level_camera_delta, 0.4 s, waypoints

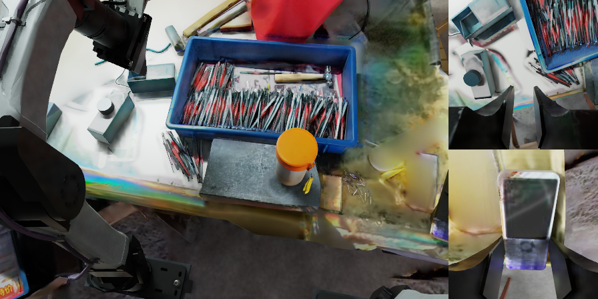R 408 677 154, 10 95 28, 92 1 -39, 51. L -211 476 422, 23 89 40, 88 -1 -48, 24. Camera 693, -7 90 44, 100 8 0

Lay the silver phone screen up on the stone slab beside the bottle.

R476395512503497497459 L500500500500500500501
